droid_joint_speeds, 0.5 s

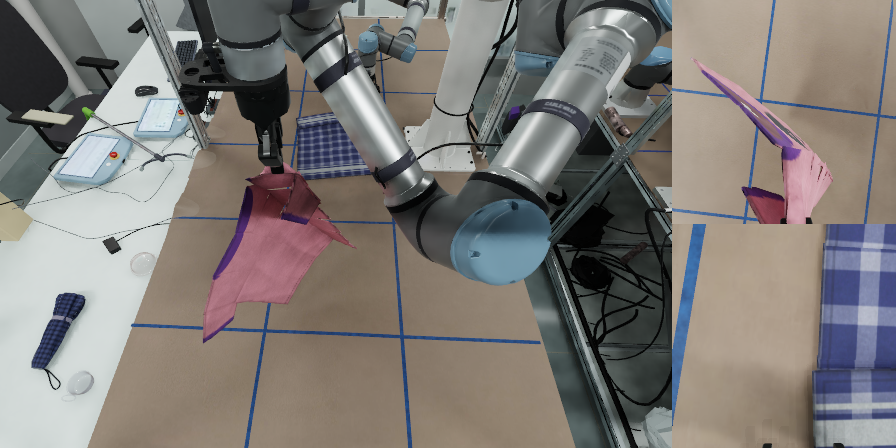R joints 21 -76 112 -83 105 -26, 305 -233 28, 0 -1 -100, 99 16 0, 44. L joints -110 -125 -109 -18 -133 20, 497 700 587, 0 0 -100, 10 -99 0, 12. Camera 379 1116 1001, 3 -58 -81, -100 -3 -1

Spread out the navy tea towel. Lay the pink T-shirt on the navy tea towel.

[0.12, 0.10, 0.12, -0.25, 0.08, 0.33, 0.49, 0.00, 0.00, 0.00, 0.00, 0.00, 0.00, 1.00]
